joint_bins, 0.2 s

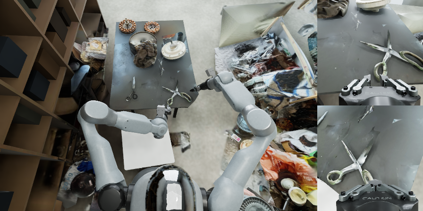R joints 43 59 -103 57 105 -39 -37, 656 -155 70, 17 49 -85, 57 -75 -32, 0. L joints 140 67 -83 -112 -134 -25 -56, 544 9 57, 73 -14 -67, -7 -99 13, 21. Camera 65 36 1211, 38 2 -92, 6 -100 0

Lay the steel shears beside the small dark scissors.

128 128 128 129 128 128 129 0 128 128 128 128 128 128 128 52
